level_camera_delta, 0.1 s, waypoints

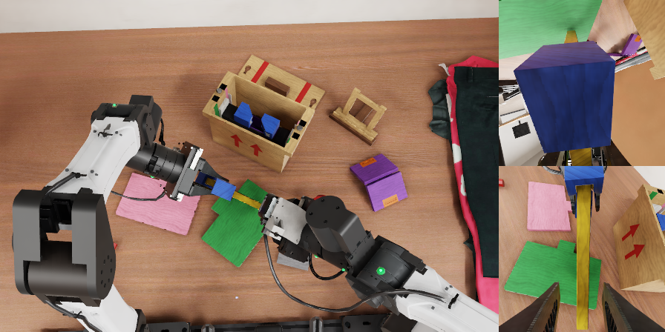R 40 740 190, -63 59 50, 44 -25 86, 35. L -55 744 244, 84 50 -20, 40 -33 86, 24. Camera 896, 0 93 36, 100 0 0

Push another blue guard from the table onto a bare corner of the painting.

R495490500500501501499 L500500500500500500476
